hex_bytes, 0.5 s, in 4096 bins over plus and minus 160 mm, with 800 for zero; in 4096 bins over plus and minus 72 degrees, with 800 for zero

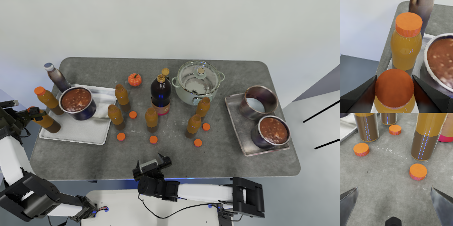R -49 844 195, -31 53 79, 93 -1 38, 88. L -558 745 374, -18 62 76, 97 -1 23, 41. Camera 949, 5 89 45, 100 -5 0

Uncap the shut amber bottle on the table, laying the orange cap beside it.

80080080080080080001090B94166A79F7F4856FFF
